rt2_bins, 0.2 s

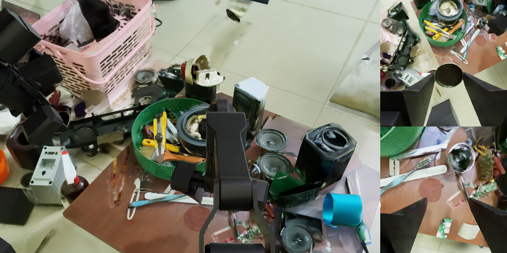R 348 -105 74, 5 3 -100, 25 -97 -2, 68. L 247 199 249, 44 -20 -87, -42 -91 0, 43. Camera -63 -294 769, 59 37 -72, 53 -85 0

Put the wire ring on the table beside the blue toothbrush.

0 159 128 123 129 123 147 55 128 128 128 128 128 128 147
